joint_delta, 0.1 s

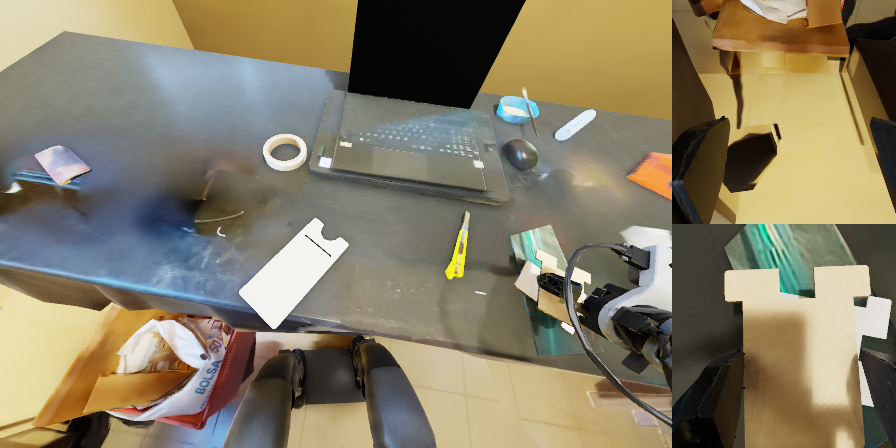R joints 16 -47 -25 -12 84 49 -35, 193 -374 59, 49 -31 -81, -55 -83 -1, 64. L joints -40 107 -99 13 10 -9 -13, 95 463 39, 6 33 -94, -98 20 1, 78. Camera 153 3 381, 45 -6 -89, -4 -100 5

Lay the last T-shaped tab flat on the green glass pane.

R484497511584443467564489 L500500500500500500500502
